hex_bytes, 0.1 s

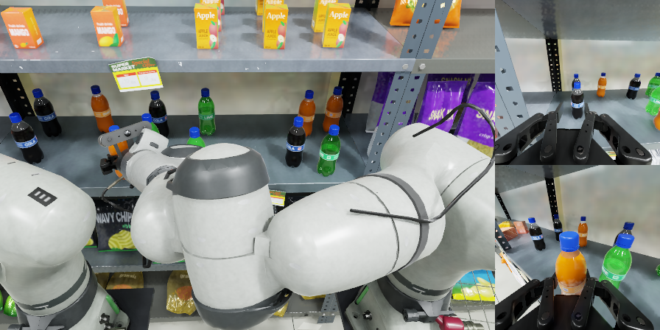R -339 601 754, -54 38 75, 81 0 58, 55. L -648 536 698, 6 19 98, 100 0 -6, 49. Camera 690, 1 64 77, 100 -2 0

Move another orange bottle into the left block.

8437C78A58278037EAD3C7FA7E87E28008008006E1
